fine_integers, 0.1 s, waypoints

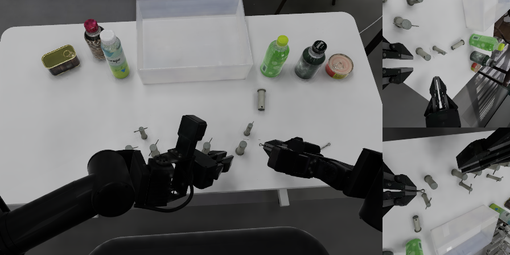R 392 -192 103, 51 46 -73, 86 -26 44, 3. L 356 -71 116, 39 -70 -60, -60 -68 41, 16. Camera 143 11 846, 38 0 -93, 1 -100 0
39150,-19155,10256,-21976,-19062,-11564,325,35593,-7141,11625,22672,-6142,8182,1578

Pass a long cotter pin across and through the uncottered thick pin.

38864,-17823,10864,-18792,-22893,-13462,0,34996,-8693,11587,22232,-6030,7844,1722
